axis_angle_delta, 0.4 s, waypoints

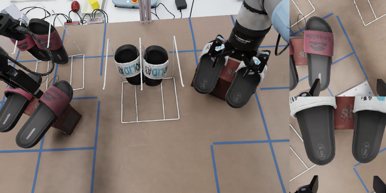R 478 -257 291, -16 3 -99, -54 -84 6, 89. L 407 312 371, -9 -8 -99, -45 -88 11, 89. Camera 175 -19 797, 42 4 -91, -3 -100 -6

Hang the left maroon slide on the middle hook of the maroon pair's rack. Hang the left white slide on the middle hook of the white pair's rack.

right position: 6.2 -1.2 -1.5; rotation: -0.07 0.04 -1.00 30.4
left position: 4.3 8.4 -4.5; rotation: -0.23 -0.04 -0.97 29.3
